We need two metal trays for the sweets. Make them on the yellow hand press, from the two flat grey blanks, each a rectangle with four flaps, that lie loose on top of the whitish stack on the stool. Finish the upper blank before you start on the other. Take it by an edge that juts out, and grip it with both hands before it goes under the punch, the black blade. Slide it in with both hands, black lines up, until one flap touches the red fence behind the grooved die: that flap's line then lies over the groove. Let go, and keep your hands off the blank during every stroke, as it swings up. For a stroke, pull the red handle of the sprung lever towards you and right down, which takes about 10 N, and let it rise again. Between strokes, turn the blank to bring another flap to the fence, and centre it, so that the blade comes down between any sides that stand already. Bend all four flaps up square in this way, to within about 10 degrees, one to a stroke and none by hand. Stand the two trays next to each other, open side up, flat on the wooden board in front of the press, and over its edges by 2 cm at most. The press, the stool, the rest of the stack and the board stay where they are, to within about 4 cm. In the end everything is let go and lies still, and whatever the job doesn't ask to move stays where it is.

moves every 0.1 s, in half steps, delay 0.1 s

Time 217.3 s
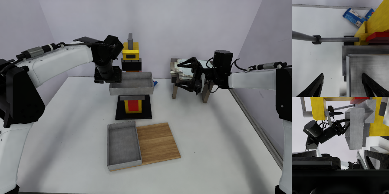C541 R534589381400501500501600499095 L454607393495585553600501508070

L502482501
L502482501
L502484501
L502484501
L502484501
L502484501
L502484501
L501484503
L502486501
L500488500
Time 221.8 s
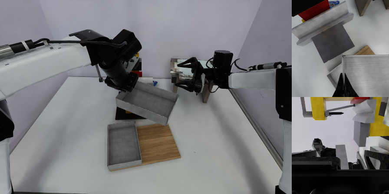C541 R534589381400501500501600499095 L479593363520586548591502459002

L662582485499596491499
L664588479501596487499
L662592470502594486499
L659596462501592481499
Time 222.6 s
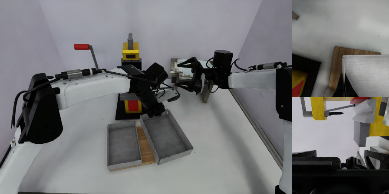C541 R534589381400501500501600499095 L514623357545588516532501405002

L536578532499520482499
L521572543499514482499
L508570544497508486499
L498574536494506489499
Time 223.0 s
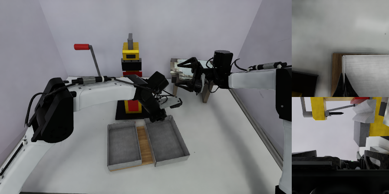C541 R534589381400501500501600499095 L518631360549586513524501403002

L496574524492506492499
L496570514490508492499
L502558505490508492499
L506548502491508490499
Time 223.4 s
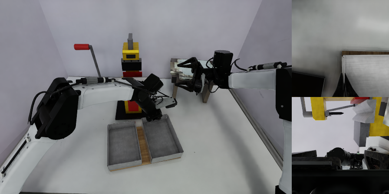C541 R534589381400501500501600499095 L515638366549586515524503403002

L510540498490506492499
L513536495490506492499
L512536492490506492499
L512536492489506491499
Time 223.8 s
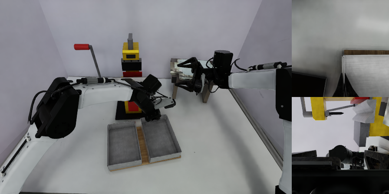C541 R534589381400501500501600499095 L514639368550585515523503403002

L512536492489504491499
L512534492488504493499
L508534490490504494499
L506524492493502497499
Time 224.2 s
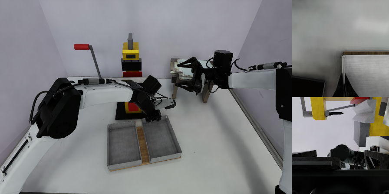C541 R534589381400501500501600499095 L515642367552584512521501402002

L504510495
L504496500
L503496499
L501496498
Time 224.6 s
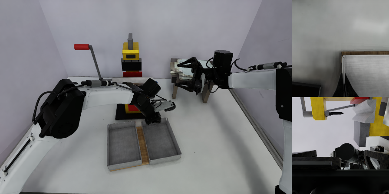C541 R534589381400501500501600499095 L516644366553584510521498402002

L501496498
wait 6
L500496500500500500540
L500496500500500500540
L503488497501500498540
L505482498504502500522
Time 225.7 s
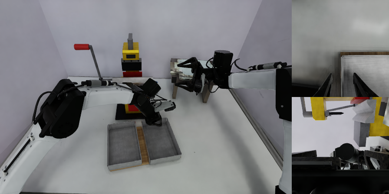C541 R534589381400501500501600499095 L516644366554584509521497402041

L511470494505502498517
L517458490508504497507
L521438487511506494500
L525418487513506490500
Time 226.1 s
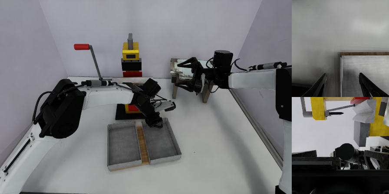C541 R534589381400501500501600499095 L516644366554584508521496402060

L527390487517506485500
L524374490520506484500
L519370491520504484500
L518376488520504484500
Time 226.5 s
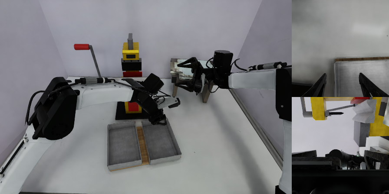C541 R534589381400501500501600499095 L521633363559580511517500402060

L512400492516504487500
L508420492513502490500
L503448497510502496500
L503464499508500497500
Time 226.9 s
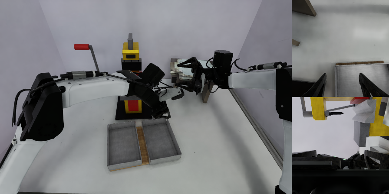C541 R534589381400501500501600499095 L523620362565575514516505401060

L502472501507500499500
L500474500507500499500
L500474500507500499500
L500474500507500499500
L500476500507500499500
L498480504
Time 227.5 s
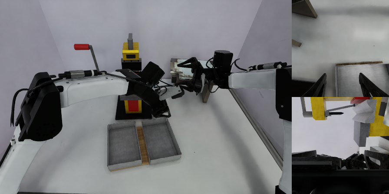C541 R534589381400501500501600499095 L523618362566574515516505401060

L498488504
L498500506
L498508504
L498508504
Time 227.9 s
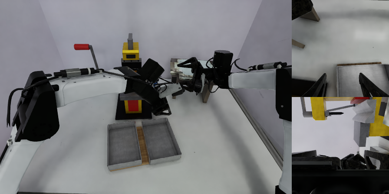C541 R534589381400501500501600499095 L523615362566573516516507402060

L499508502
L499506502
L500506500
L500506500
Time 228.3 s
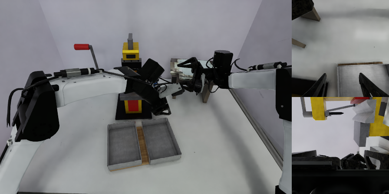C541 R534589381400501500501600499095 L523615363566573517517508402060

L501506498
L500506500
L500506500
L500506500
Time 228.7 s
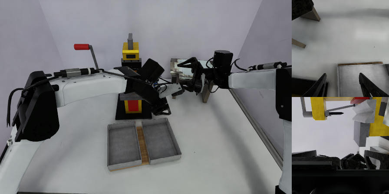C541 R534589381400501500501600499095 L523615363566573517516508402060

L500506500
L501506498
L501506498
L501506498
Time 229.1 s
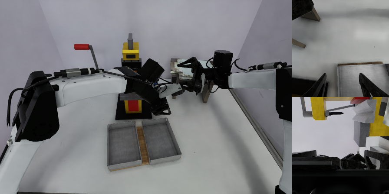C541 R534589381400501500501600499095 L523615363566573517516508402060

L500504500
L500504500
L500504500
L500506500
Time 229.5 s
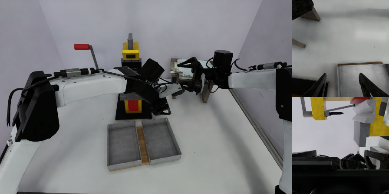C541 R534589381400501500501600499095 L523615363566573517516508402060

L500504500
done
